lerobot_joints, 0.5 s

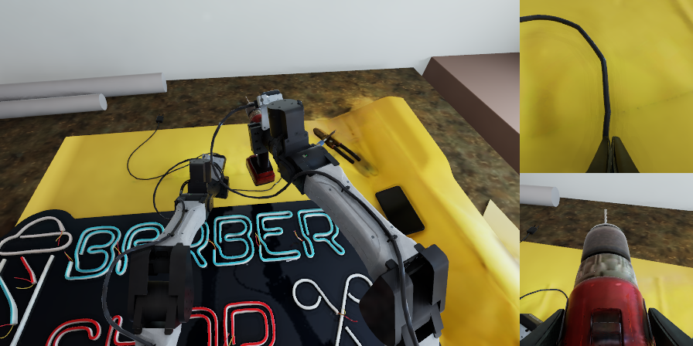R joints 21 136 133 -17 7 2, 646 -10 274, 92 21 -33, 23 -97 1, 51. L joints -7 157 127 -5 9 5, 694 125 16, 79 -24 -57, -29 -96 1, 2. Camera 115 49 706, 65 -7 -76, -10 -99 0
{"right_j1.pos": 20.6, "right_j2.pos": 135.6, "right_j3.pos": 133.3, "right_j4.pos": -17.2, "right_j5.pos": 7.3, "right_j6.pos": 1.7, "right_grip.pos": 52, "left_j1.pos": -6.7, "left_j2.pos": 157.0, "left_j3.pos": 127.1, "left_j4.pos": -5.3, "left_j5.pos": 8.8, "left_j6.pos": 5.4, "left_grip.pos": 3}

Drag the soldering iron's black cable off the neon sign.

{"right_j1.pos": 20.9, "right_j2.pos": 138.1, "right_j3.pos": 134.1, "right_j4.pos": -13.4, "right_j5.pos": 7.7, "right_j6.pos": 2.3, "right_grip.pos": 10, "left_j1.pos": -6.6, "left_j2.pos": 158.0, "left_j3.pos": 129.3, "left_j4.pos": -3.1, "left_j5.pos": 9.7, "left_j6.pos": 5.7, "left_grip.pos": 0}
